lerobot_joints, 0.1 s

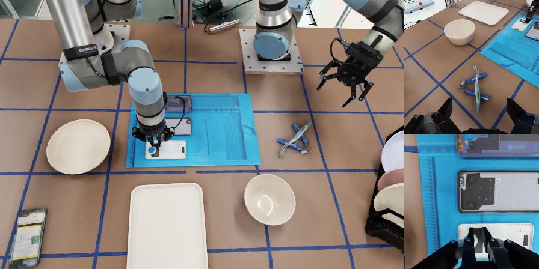R joints 107 -69 117 -138 -90 -164, 456 -101 23, -1 0 -100, -1 100 0, 17. L joints -27 -71 -139 -76 52 119, 375 453 166, 44 -46 -77, -76 -65 -5, 88. Camera 853 -12 814, -48 7 -88, 4 100 7
{"right_j1.pos": 106.9, "right_j2.pos": -69.4, "right_j3.pos": 117.3, "right_j4.pos": -138.2, "right_j5.pos": -90.5, "right_j6.pos": -164.4, "right_grip.pos": 19, "left_j1.pos": -26.9, "left_j2.pos": -70.8, "left_j3.pos": -138.8, "left_j4.pos": -76.2, "left_j5.pos": 52.1, "left_j6.pos": 118.6, "left_grip.pos": 100}

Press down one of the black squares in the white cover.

{"right_j1.pos": 107.0, "right_j2.pos": -69.2, "right_j3.pos": 117.5, "right_j4.pos": -138.6, "right_j5.pos": -90.4, "right_j6.pos": -164.3, "right_grip.pos": 19, "left_j1.pos": -26.9, "left_j2.pos": -70.8, "left_j3.pos": -138.8, "left_j4.pos": -76.2, "left_j5.pos": 52.1, "left_j6.pos": 118.6, "left_grip.pos": 100}
